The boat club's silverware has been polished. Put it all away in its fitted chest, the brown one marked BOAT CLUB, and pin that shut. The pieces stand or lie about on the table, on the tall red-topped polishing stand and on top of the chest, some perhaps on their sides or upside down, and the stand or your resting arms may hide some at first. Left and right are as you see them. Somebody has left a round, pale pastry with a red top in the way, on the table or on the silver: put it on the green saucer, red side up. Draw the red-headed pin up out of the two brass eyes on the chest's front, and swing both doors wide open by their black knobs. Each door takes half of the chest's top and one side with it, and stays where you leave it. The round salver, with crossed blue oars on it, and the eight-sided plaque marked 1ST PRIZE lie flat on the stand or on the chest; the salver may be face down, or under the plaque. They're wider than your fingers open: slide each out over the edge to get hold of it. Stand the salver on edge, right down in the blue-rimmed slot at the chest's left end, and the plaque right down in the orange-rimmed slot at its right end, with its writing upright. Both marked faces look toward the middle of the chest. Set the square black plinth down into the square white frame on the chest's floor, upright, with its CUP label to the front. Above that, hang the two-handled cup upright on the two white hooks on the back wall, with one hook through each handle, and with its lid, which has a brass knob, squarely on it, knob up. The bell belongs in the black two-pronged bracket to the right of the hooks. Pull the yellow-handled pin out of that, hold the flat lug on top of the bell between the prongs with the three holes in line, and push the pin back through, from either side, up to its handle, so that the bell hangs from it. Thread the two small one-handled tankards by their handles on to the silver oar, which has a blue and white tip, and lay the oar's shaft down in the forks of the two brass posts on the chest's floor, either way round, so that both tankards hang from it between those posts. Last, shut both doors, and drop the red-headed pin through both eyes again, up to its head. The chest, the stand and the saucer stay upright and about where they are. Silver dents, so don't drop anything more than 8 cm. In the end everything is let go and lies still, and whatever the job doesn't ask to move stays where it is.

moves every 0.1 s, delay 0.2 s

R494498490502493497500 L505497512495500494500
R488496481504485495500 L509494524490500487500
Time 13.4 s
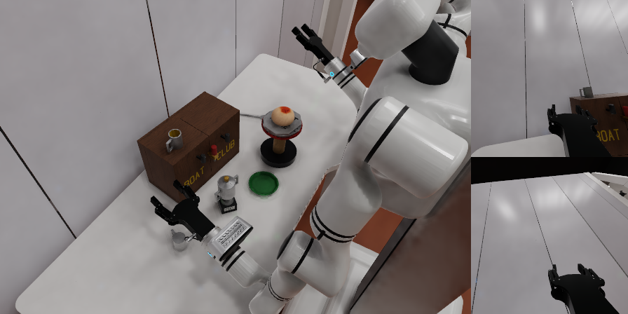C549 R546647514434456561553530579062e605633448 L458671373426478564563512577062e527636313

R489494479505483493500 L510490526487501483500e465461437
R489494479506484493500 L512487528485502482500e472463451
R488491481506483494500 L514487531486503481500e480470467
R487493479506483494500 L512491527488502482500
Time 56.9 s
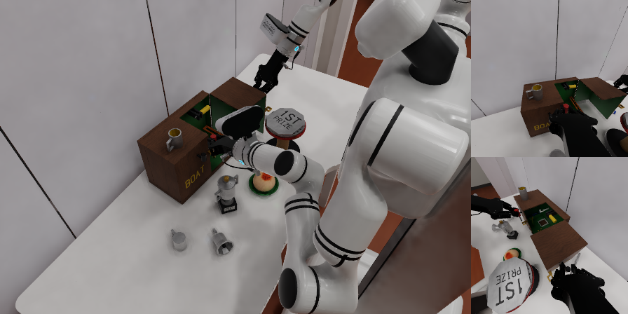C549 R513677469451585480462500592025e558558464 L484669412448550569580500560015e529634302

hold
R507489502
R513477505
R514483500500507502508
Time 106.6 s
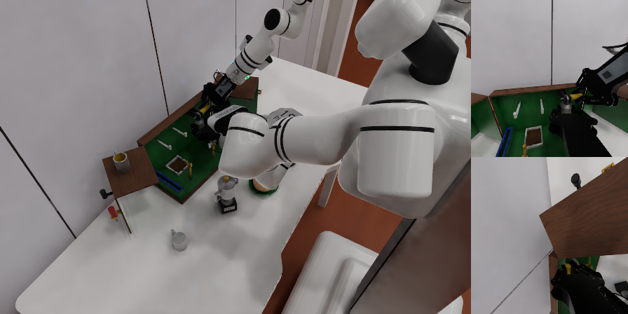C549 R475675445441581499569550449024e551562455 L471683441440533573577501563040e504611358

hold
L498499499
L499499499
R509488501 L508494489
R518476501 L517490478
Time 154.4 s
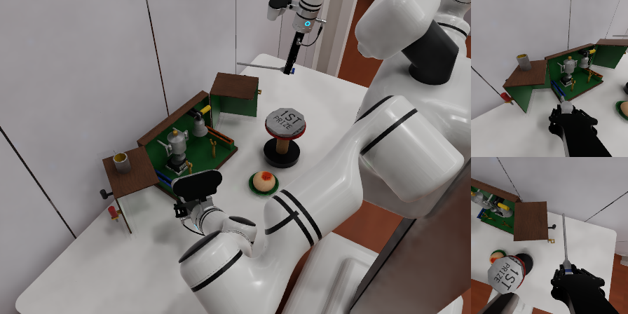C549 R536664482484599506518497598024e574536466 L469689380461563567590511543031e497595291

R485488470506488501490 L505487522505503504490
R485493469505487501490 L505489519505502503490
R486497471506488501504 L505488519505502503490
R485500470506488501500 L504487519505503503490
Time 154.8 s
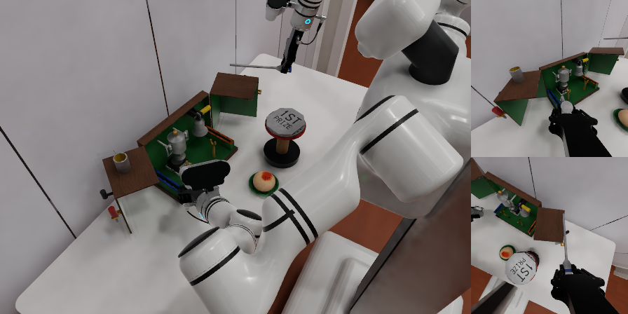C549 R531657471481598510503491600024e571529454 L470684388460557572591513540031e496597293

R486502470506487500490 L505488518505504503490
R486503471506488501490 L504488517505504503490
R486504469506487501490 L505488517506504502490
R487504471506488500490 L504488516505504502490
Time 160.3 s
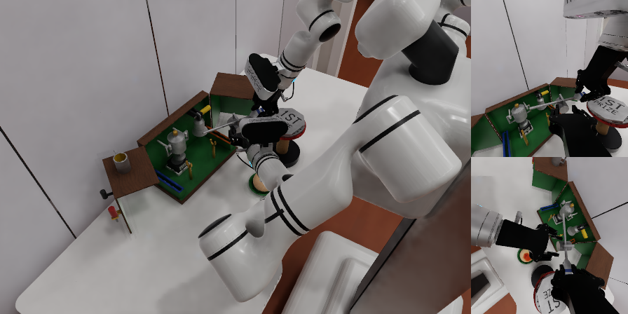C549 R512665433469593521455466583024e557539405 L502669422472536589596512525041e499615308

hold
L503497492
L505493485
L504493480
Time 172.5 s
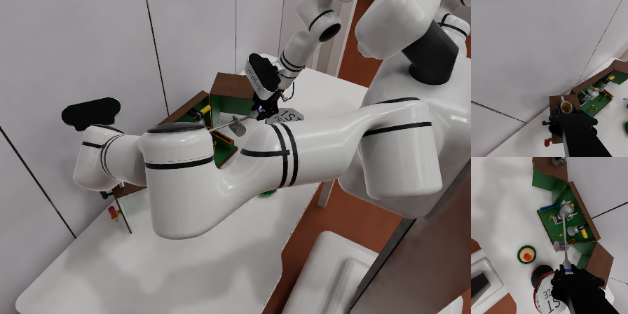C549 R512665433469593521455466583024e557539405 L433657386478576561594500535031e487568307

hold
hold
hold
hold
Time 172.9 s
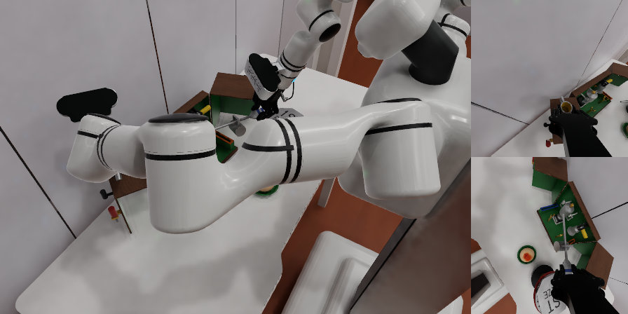C549 R512665433469593521455466583024e557539405 L432655386477576561594500535031e488566305

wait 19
L513500506504501502490
L527500513508502505490
L527502510507502505490
L522502508508501505490
L526502511509502506490
L527507508507501504490
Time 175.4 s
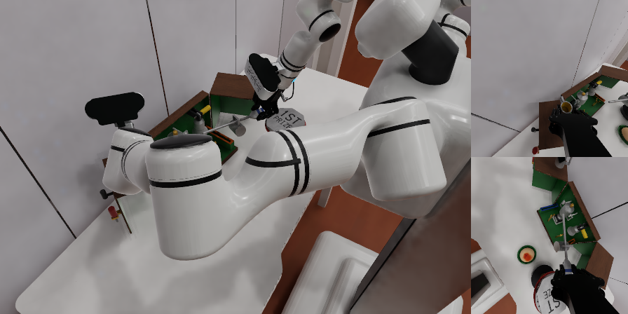C549 R512665433469593521455466583024e557539405 L443654393474566570595504531031e490569299

L526510510507501504490
L527510513509502505490
L528513511508502503490
L527516509507501503490
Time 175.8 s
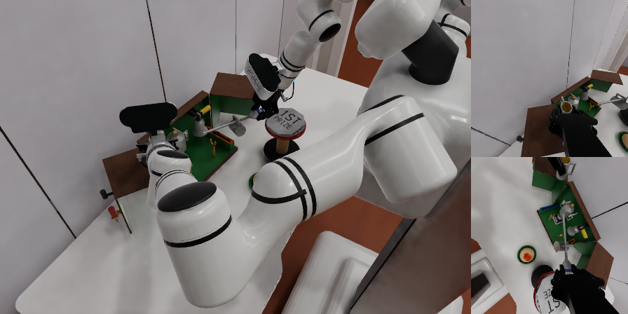C549 R512665433469593521455466583024e557539405 L455657399472555578596509528032e494581292

L527515511508502504490
L527515511507502503490
L517511506504500501490
L512507506504500501490
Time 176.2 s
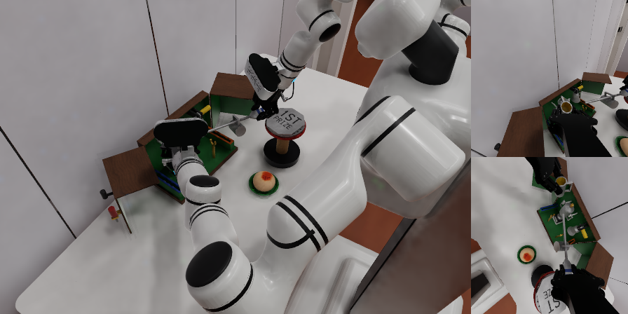C549 R512665433469593521455466583024e557539405 L465662403471546584596512526032e501598287

L510506507504501502490
L514510505503501501490
L511506505503501501490
L509506504
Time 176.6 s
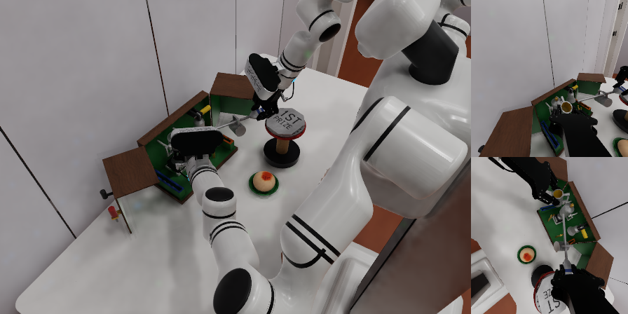C549 R512665433469593521455466583024e557539405 L470665405471541587596514526032e508609286

L507505503502500500490
L506504503502500501490e516516501
L506505502502500501490
L506504503
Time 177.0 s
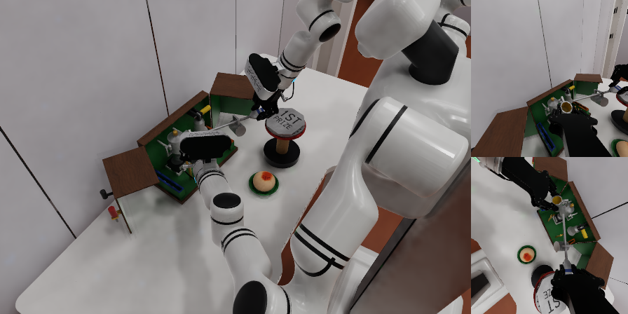C549 R512665433469593521455466583024e557539405 L473666407471538588596514526032e513615287

L506504502501500500490
L503502501
hold
hold
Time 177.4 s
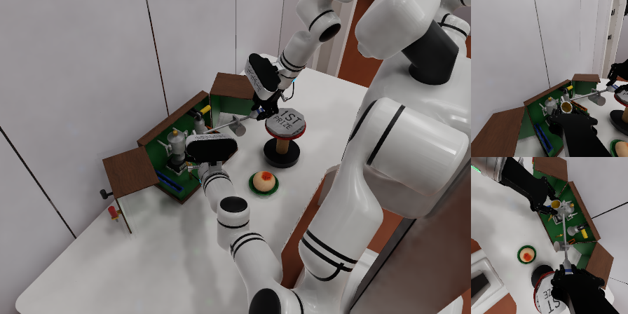C549 R512665433469593521455466583024e557539405 L475667407471536589596515525032e518619287

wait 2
L502500501501501500490
L506499503502502499490
L512500505
L514500507
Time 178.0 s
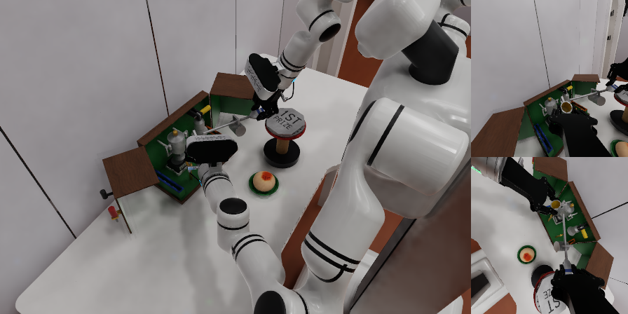C549 R512665433469593521455466583024e557539405 L476667408472535590596514524032e519620288

L514499508
L512498508
L515498509
L515498509
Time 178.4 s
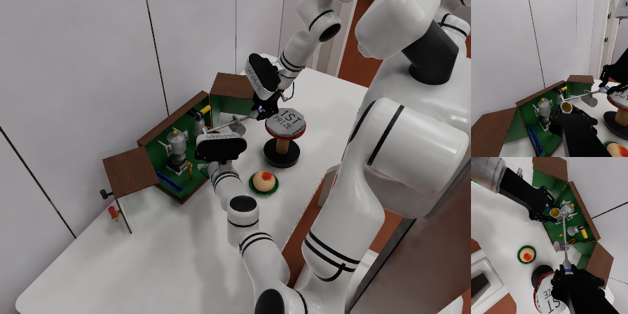C549 R512665433469593521455466583024e557539405 L482668411473535590596513524032e518620288

L512497507
L508498506
L508499505
L508498505
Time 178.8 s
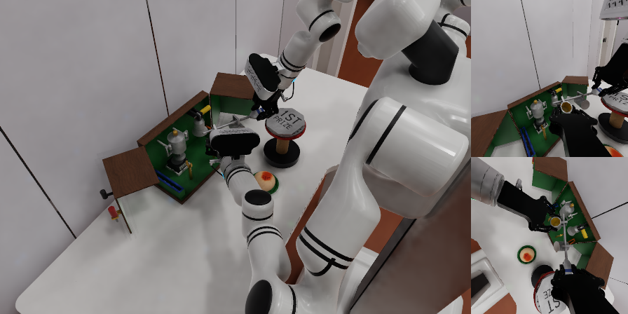C549 R512665433469593521455466583024e557539405 L488668414473535590596514524032e516620290

L508498505
L506498504
L506499504
L506499504
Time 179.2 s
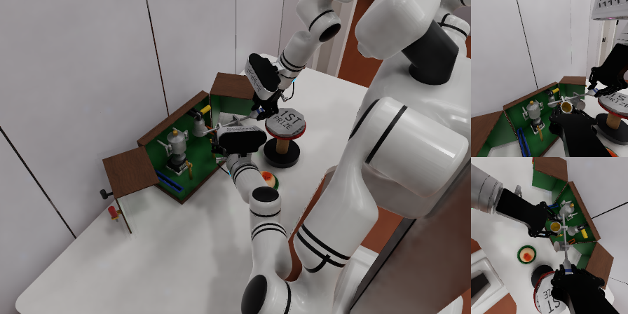C549 R512665433469593521455466583024e557539405 L491668415473535590596514524032e515620291

L506498504
L503498502
hold
hold
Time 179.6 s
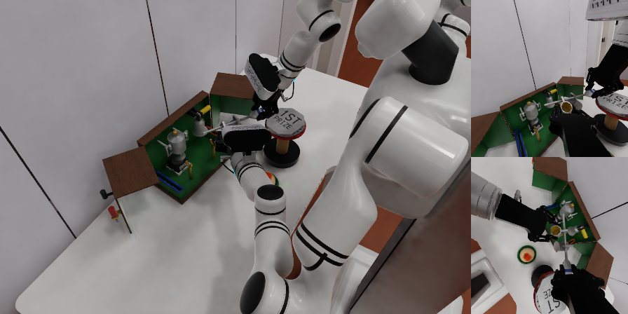C549 R512665433469593521455466583024e557539405 L493668417473535590596514524032e515620292

hold
L500499501501500500514
L500499501501500500510
L501502500500500500506
hold
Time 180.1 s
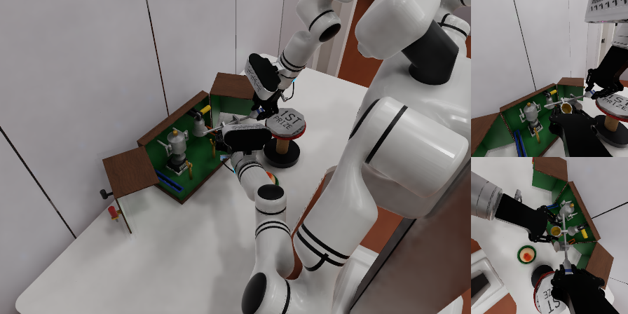C549 R512665433469593521455466583024e557539405 L493667417473534590596514524041e515621292

hold
hold
L503497485499500499500
L507493471
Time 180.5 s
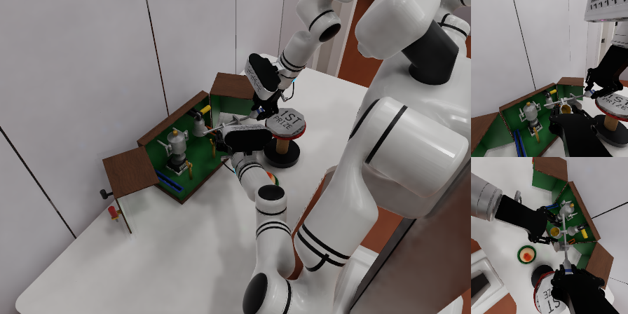C549 R512665433469593521455466583024e557539405 L493668417473534590596514524041e516620290

L504497476
L501511478495498498500
L500519476493498495500
L497518477494498496500
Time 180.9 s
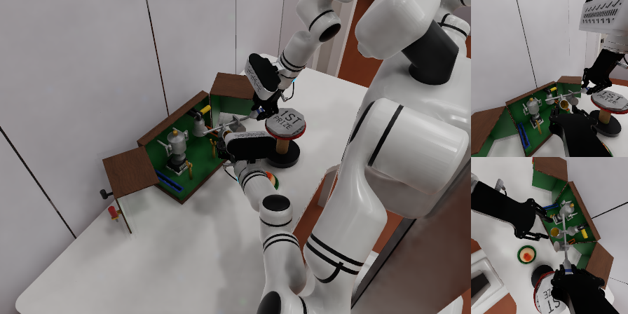C549 R512665433469593521455466583024e556539405 L496667408473537589596512524041e519616284

R496504499500496500490 L497520478493498496500
R491508498500493500490 L498525475492498494500
R492508498500494500490 L495520479493498496500
R491509498500493500490 L498510489496499498500
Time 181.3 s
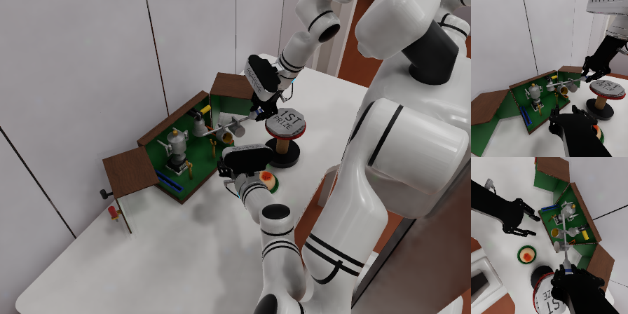C549 R510667432467592519451466580024e555540406 L495676398474548584596507526041e517612281

R489511497500490500490 L499501498
R488512497500489500504
R488513497500490500490
R488513497500490500493
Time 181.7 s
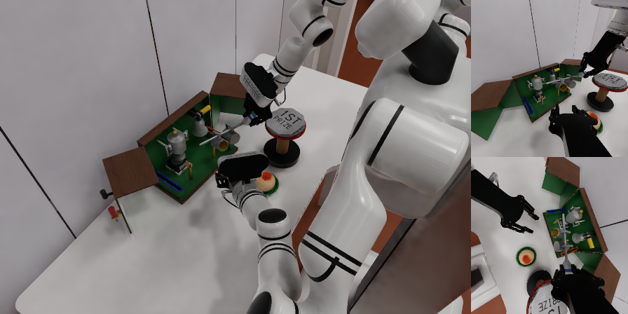C549 R506671431465592515441466573024e552544409 L495679395474552582596506527041e515610281

R489513497500490500494
R487514497499490500493
R486515497499490500490
R487517502500492500490
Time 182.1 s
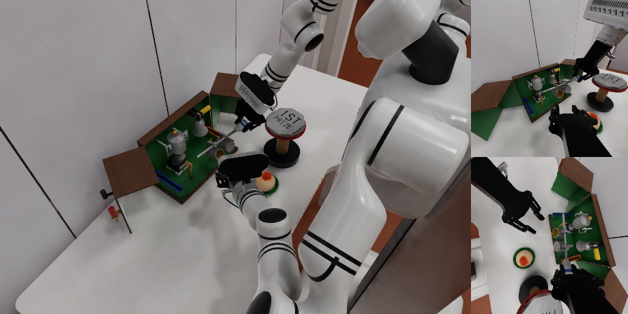C549 R500676429463592509430465563024e549549414 L494679395474552582596506527041e515610281

R489517503500494500490
R491515503500496499490
R496508501500498499504
R497506503499500500490
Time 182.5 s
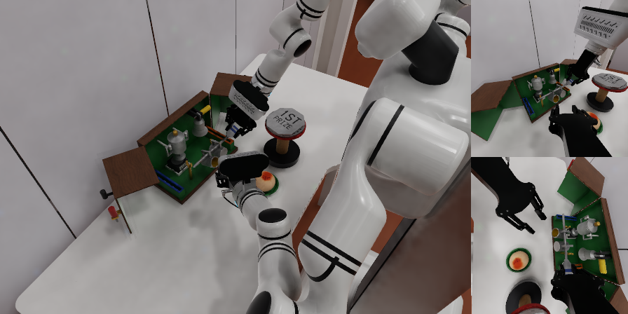C549 R494682430462592506424465555024e546554420 L495679395474552582596506527041e515609281

R496507504499500500493
R496507504500500500493
R497506503500500500493
R497506503
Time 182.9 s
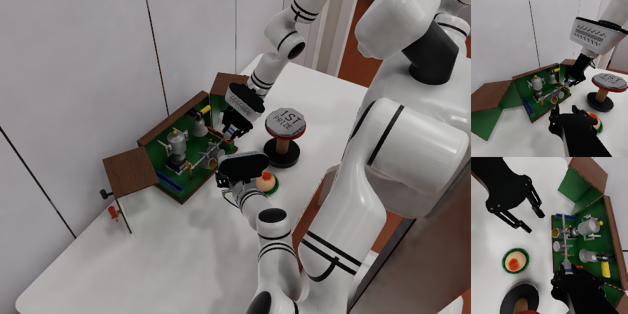C549 R492684431461592505424465556024e544558424 L495679395474552582596506527041e515609281

R497506503
R497506502
R498505501
R500503500
